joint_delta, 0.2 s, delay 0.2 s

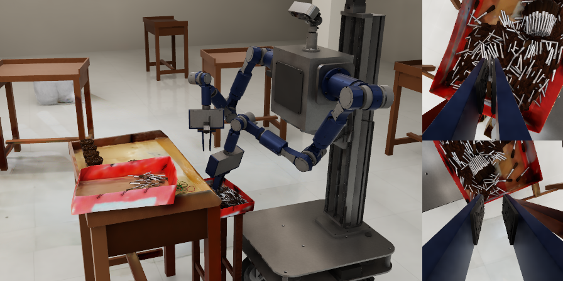R joints -77 68 91 -129 45 132 -43, 312 -296 -16, 6 17 -98, 95 -32 0, 21. L joints -94 -124 147 -81 13 92 7, 349 -75 -98, 15 -30 -94, -90 -44 0, 5. Camera 984 1616 759, -32 -88 -34, -94 34 0

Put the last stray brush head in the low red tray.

R500500500500500500500501 L543505526513519463498495
